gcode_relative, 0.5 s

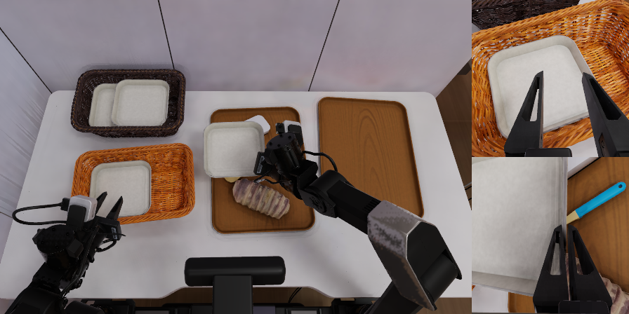R 363 -78 125, 66 30 -69, 5 -93 -35, 3. L 247 268 142, 90 -21 -38, -23 -97 -2, 33. Camera -1 3 860, 44 -1 -90, -1 -100 1

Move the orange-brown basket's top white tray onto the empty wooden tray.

T1 G91 G1 X22.0 Y-70.1 Z-8.3 A-0.1 B0.5 C-1.6 S0.0
T2 G91 G1 X31.9 Y-64.6 Z0.8 A0.0 B4.5 C-8.0 S32.7
